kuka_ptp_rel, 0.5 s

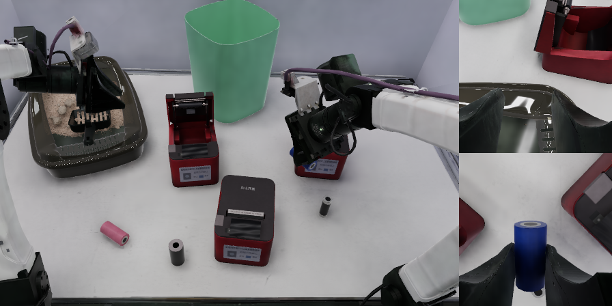R joints 20 82 56 -30 -11 -12, 309 -169 121, 46 36 -81, 58 -81 -3, 27. L joints 9 114 85 -32 72 60, 451 232 160, 32 -91 -27, -94 -33 0, 42. Camera -243 3 699, 69 -2 -72, -1 -100 2

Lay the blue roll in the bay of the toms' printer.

R: PTP_REL {A1 3.67, A2 10.77, A3 11.94, A4 -1.88, A5 -5.63, A6 -7.46}
R: GRIP(0.0)
L: GRIP(42.1)
